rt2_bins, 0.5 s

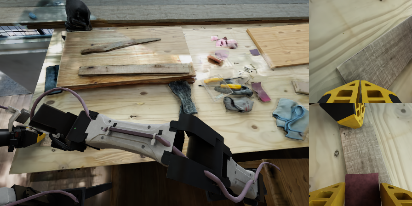R 207 267 73, 15 62 -77, 96 -29 -4, 37. L 228 383 23, 19 -69 -70, -51 -68 53, 0. Camera 65 -11 577, 43 -7 -90, -9 -100 4

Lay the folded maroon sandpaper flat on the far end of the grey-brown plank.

0 133 148 98 129 129 146 167 128 128 128 128 128 128 255
